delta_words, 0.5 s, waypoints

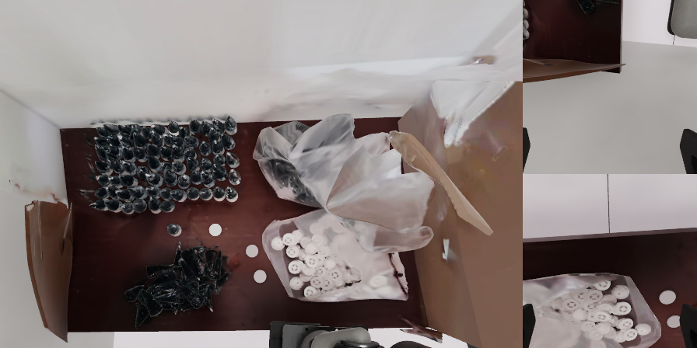R 69 696 -121, -1 100 -3, -100 -1 4, 89. L -302 517 -194, 2 96 28, -1 28 -96, 89. Camera 846, -1 98 20, 100 2 0

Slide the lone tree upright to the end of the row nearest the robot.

R left 174 up 9 away 120 tipaway 5 ccw 2 tipright 1 L close 1
